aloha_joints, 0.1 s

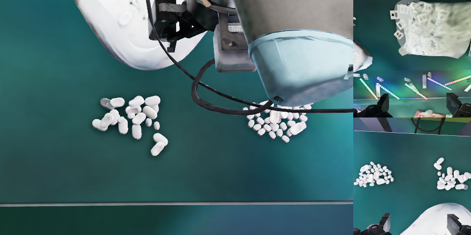R joints 106 -89 123 -123 -90 13, 378 -58 112, 0 0 -100, -6 100 0, 88. L joints 72 -126 112 -102 -82 -17, 371 362 418, 47 0 -88, -1 100 0, 87. Camera 96 41 790, 27 -8 -96, 0 -100 9
[1.256, -2.208, 1.955, -1.784, -1.429, -0.290, 1.00, 1.849, -1.562, 2.139, -2.145, -1.574, 0.227, 1.00]

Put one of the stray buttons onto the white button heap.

[1.256, -2.208, 1.955, -1.784, -1.429, -0.290, 1.00, 1.864, -1.539, 2.129, -2.123, -1.574, 0.198, 0.54]
